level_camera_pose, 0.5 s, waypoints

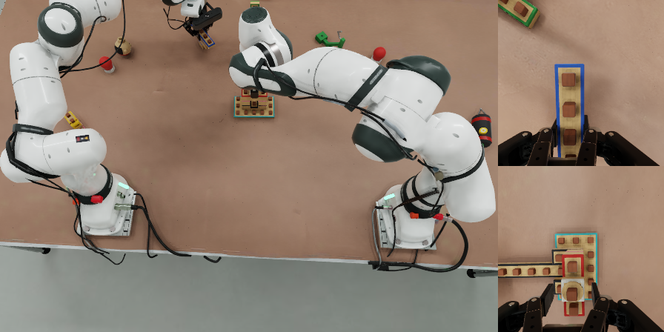R 14 1008 681, 2 100 1, -1 1 -100, 55. L -202 1076 995, 0 100 0, -83 0 -56, 32. Camera 1138, -1 93 36, 100 1 0
R503752420502600501499501400055 L449769499500600500417500444032

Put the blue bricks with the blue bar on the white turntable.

R513739430491600500474498404077 L457750488500600499424500435000
